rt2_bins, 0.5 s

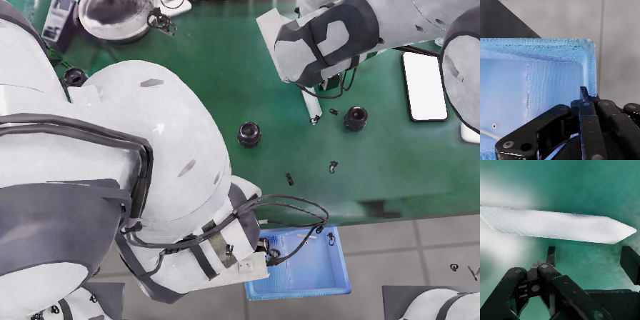R 503 -131 6, 2 -5 -100, 94 35 0, 69. L 107 11 -58, -34 -26 -90, -17 96 -22, 3. Camera 4 -6 863, 34 3 -94, 1 -100 -3

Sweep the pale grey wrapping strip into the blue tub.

0 118 140 127 128 128 146 56 128 128 128 128 128 128 255
